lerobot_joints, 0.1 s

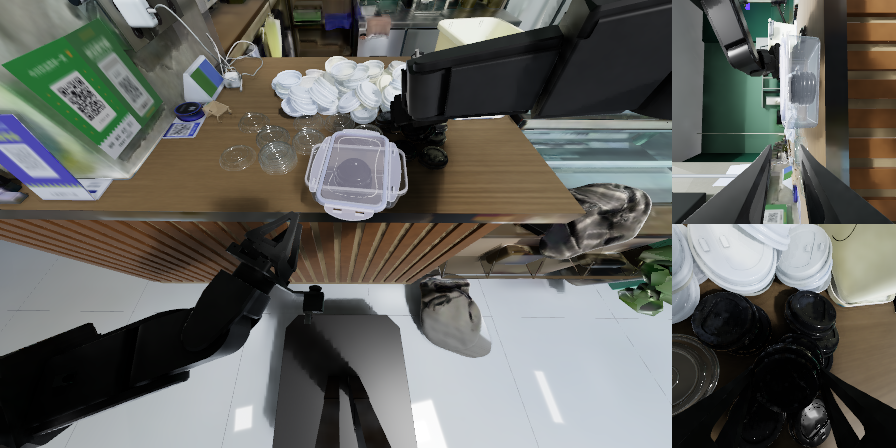R joints -91 23 108 -90 -93 -75 53, 681 -177 44, 48 -31 -82, -13 -95 29, 72. L joints 3 -49 -57 145 -62 -11 -45, 374 98 71, 89 -45 0, -1 0 -100, 31. Torso joints 15. Base. Camera 219 27 338, 50 1 -87, 0 -100 -1
{"right_j1.pos": -91.3, "right_j2.pos": 23.2, "right_j3.pos": 108.1, "right_j4.pos": -90.3, "right_j5.pos": -92.7, "right_j6.pos": -75.0, "right_j7.pos": 52.5, "right_grip.pos": 72, "left_j1.pos": 3.3, "left_j2.pos": -48.5, "left_j3.pos": -57.2, "left_j4.pos": 144.7, "left_j5.pos": -62.2, "left_j6.pos": -11.3, "left_j7.pos": -45.3, "left_grip.pos": 31, "t1.pos": 15.2, "forward.pos": 0.0, "left.pos": 0.0, "turn_left.pos": 0.0}

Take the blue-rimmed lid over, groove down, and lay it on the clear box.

{"right_j1.pos": -91.7, "right_j2.pos": 23.2, "right_j3.pos": 108.6, "right_j4.pos": -88.6, "right_j5.pos": -93.2, "right_j6.pos": -73.5, "right_j7.pos": 53.6, "right_grip.pos": 72, "left_j1.pos": 3.3, "left_j2.pos": -48.5, "left_j3.pos": -57.2, "left_j4.pos": 144.7, "left_j5.pos": -62.2, "left_j6.pos": -11.3, "left_j7.pos": -45.3, "left_grip.pos": 32, "t1.pos": 15.2, "forward.pos": 0.0, "left.pos": 0.0, "turn_left.pos": 0.0}
